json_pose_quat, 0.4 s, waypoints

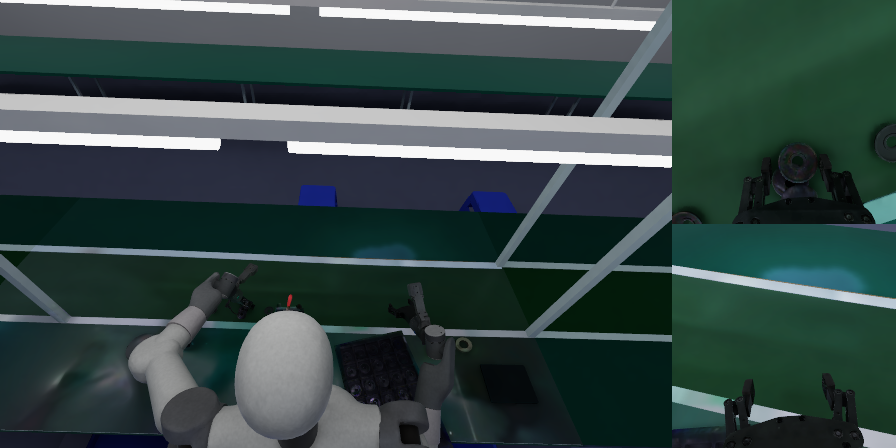R 468 -323 212, 80 20 -56, 28 -96 5, 70. L 550 318 23, 26 -6 -96, -33 -94 -3, 50. Camera -127 -54 1246, 70 -1 -71, 2 -100 3
{"right": {"position": [0.468, -0.323, 0.212], "rotation": [0.045, -0.873, -0.134, -0.466], "gripper": 0.070}, "left": {"position": [0.550, 0.318, 0.023], "rotation": [0.010, 0.977, -0.168, 0.134], "gripper": 0.050}}

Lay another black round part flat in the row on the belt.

{"left": {"position": [0.550, 0.316, 0.017], "rotation": [0.011, 0.977, -0.169, 0.132], "gripper": 0.034}}
